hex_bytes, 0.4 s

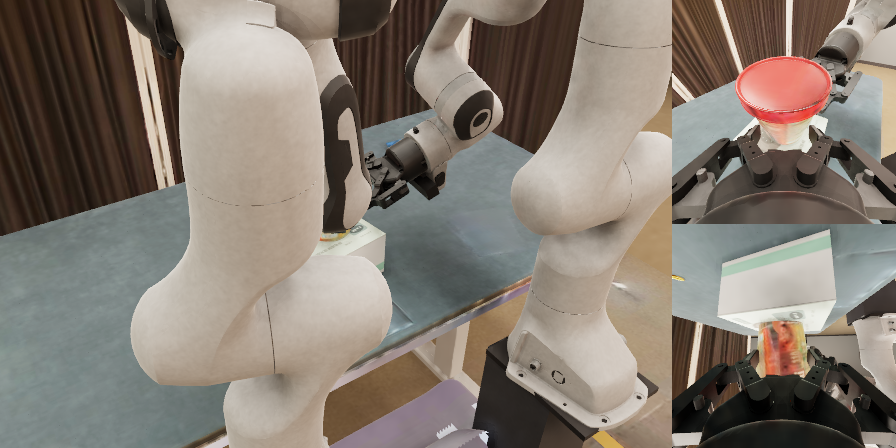R 21 611 966, -84 38 -39, 42 -1 -91, 75. L -35 618 908, 31 54 78, 93 0 -37, 75. Camera 764, 0 57 82, 100 0 0

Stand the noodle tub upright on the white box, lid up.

8078037FC8008197FA1E67F77FF8008008008001D4
